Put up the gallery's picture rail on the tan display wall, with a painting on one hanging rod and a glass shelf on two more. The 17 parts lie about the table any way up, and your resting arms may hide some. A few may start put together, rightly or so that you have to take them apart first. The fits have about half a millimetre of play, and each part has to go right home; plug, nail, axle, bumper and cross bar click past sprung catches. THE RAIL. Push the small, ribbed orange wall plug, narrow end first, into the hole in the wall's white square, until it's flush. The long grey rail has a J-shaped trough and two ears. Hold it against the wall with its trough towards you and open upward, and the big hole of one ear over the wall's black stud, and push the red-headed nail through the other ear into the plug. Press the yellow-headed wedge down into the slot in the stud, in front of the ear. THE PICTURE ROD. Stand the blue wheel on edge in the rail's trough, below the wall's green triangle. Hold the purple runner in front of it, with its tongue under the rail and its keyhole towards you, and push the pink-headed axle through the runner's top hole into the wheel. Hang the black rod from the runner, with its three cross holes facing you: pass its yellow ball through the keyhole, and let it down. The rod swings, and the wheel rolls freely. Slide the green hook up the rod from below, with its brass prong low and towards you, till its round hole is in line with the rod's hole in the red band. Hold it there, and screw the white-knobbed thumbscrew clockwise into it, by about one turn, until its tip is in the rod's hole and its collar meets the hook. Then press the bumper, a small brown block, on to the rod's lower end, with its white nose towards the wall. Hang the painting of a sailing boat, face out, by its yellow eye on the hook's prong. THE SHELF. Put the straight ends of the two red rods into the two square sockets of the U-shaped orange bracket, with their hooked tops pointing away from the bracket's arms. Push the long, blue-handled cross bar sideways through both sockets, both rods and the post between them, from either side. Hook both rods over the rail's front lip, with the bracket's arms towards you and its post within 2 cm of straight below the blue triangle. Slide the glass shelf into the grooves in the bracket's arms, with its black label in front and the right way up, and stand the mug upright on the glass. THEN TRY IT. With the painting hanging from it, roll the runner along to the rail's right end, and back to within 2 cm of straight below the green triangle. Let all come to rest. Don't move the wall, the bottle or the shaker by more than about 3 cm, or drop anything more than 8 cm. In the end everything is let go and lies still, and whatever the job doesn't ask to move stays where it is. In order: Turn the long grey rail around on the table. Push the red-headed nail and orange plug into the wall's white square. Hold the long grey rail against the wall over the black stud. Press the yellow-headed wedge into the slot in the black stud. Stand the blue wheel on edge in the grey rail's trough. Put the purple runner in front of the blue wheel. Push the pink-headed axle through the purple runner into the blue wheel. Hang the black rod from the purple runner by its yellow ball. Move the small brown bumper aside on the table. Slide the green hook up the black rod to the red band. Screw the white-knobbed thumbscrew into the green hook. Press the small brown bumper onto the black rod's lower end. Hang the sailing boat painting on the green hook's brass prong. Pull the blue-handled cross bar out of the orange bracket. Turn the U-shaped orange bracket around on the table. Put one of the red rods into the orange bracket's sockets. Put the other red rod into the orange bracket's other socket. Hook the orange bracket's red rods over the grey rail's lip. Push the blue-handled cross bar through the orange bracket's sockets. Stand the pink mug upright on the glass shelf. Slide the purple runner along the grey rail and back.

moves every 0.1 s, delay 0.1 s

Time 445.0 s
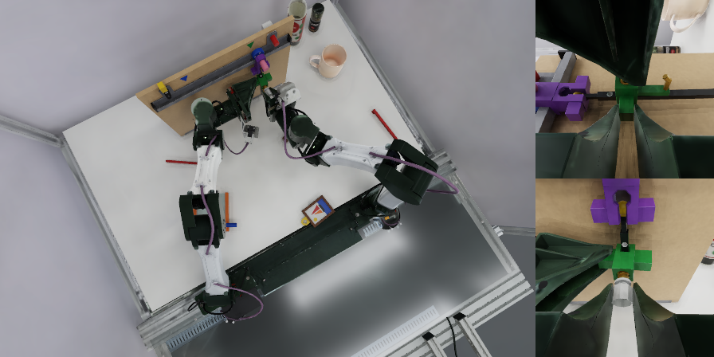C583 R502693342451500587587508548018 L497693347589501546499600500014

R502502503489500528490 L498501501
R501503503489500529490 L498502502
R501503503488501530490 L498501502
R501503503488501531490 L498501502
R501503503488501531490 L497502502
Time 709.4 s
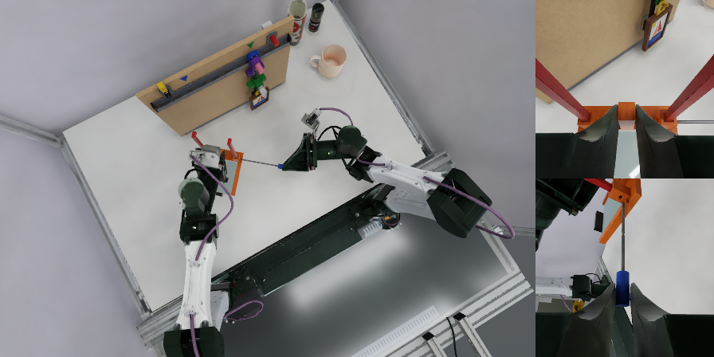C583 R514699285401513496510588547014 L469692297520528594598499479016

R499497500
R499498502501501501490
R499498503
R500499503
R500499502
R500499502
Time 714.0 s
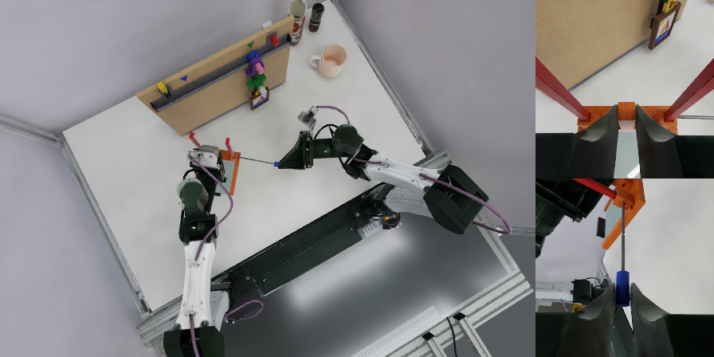C583 R511698286401512497510588547014 L467692297517529594598500482016

R508506500 L504498500
R507506500500497501490 L502499500
R506506500 L501499500
R506506500 L501499500
R505506499
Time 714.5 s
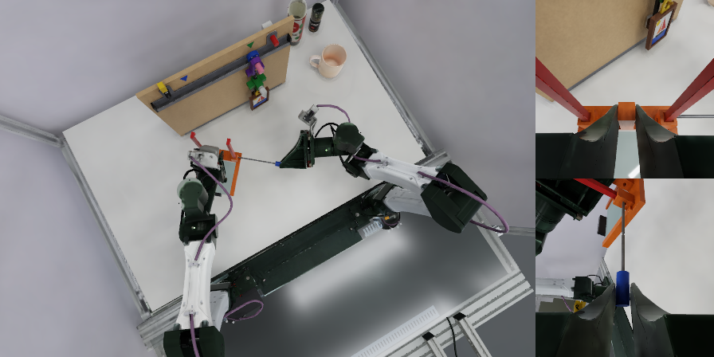C583 R512698287401511495507588547014 L468692297519528594598500481016

R505505499
R505505499
R505505499
R504505499
R502505499 L498499501
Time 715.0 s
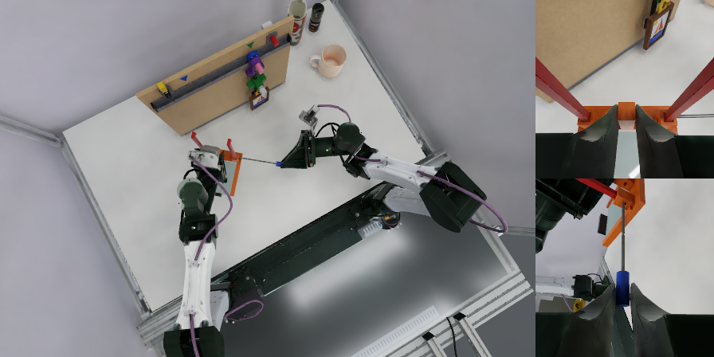C583 R513698286401510494506588548014 L469692297521528594598499479016

R501504499 L498499501
R501504499 L497499501
R501504500 L497499501
R501504500 L497499501
R501503500 L497499501
R500503500 L497499501
R500503500 L497499501
R500503500 L497499501
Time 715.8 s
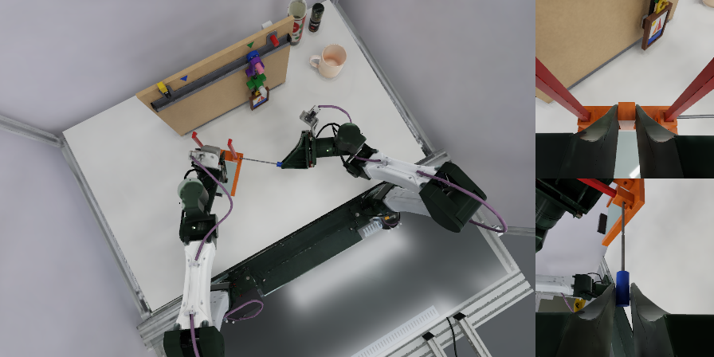C583 R513699286401510494506588548014 L469692297520528594598499479016

R500502500 L497499501
R500502500 L497499501
L497499501
L493499501
L489499501500498502490
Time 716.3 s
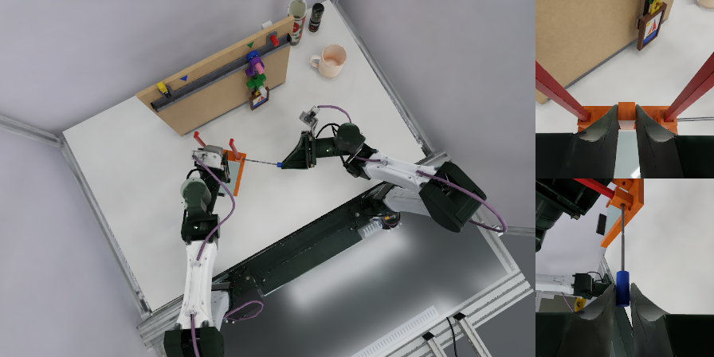C583 R514699286401511493506588547013 L471692297522528593597497478016

L489499501500498502490
R498500501 L491499501
R497500500 L492499501
R495500500500502499490 L492499501
R494499500 L492498501500498502490
R492499501 L494498502
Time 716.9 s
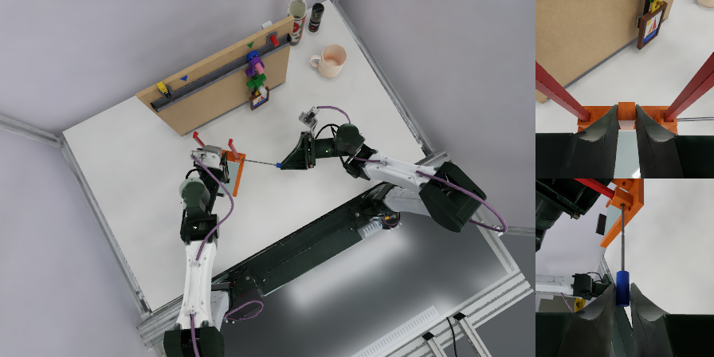C583 R513699285401511494507588547013 L470692296522529593598497478016

R492498501500502498490 L496497502
R490497502 L498496502
R490496503 L499495503
R490497504 L501495503
R490498503 L501497502
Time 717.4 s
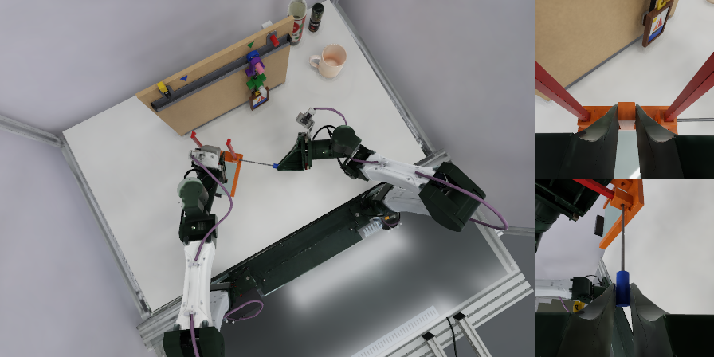C583 R510699285401512496509588547013 L469692296520530593598499479016

R491499503 L502498501
R492499502 L502499501
R494499502 L503498501
R496499502 L503498501
R497499502 L503498501
